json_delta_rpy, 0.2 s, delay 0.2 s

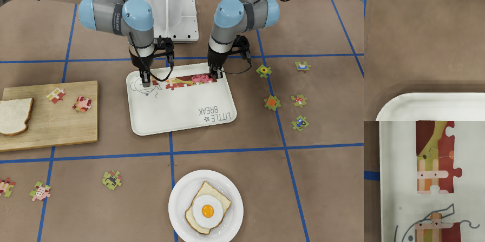R 331 -90 49, 0 0 -100, 99 10 0, 44. L 303 164 17, 0 0 -100, 99 11 0, 0. Camera 852 -40 828, -41 8 -91, 8 100 5

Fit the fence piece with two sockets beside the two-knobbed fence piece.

{"right": {"position": {"x": -0.8, "y": 9.3, "z": -9.3}, "rotation": {"roll": 0.0, "pitch": 0.0, "yaw": -0.4}, "grip": 0.38}}
